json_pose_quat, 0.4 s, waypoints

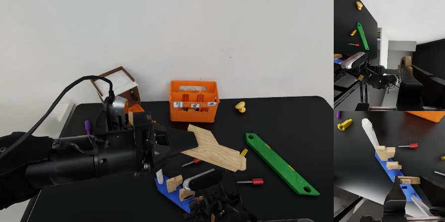R 160 -39 98, 48 18 -86, 34 -94 -1, 48. L 166 15 390, 21 -96 -18, 2 -18 98, 13. Camera 27 36 628, 65 3 -76, -1 -100 -4
{"right": {"position": [0.160, -0.039, 0.098], "rotation": [0.050, -0.950, -0.164, -0.262], "gripper": 0.048}, "left": {"position": [0.166, 0.015, 0.390], "rotation": [0.637, 0.763, 0.074, 0.076], "gripper": 0.013}}

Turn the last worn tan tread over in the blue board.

{"right": {"position": [0.159, -0.041, 0.095], "rotation": [0.050, -0.949, -0.167, -0.264], "gripper": 0.042}, "left": {"rotation": [0.638, 0.763, 0.073, 0.076], "gripper": 0.007}}
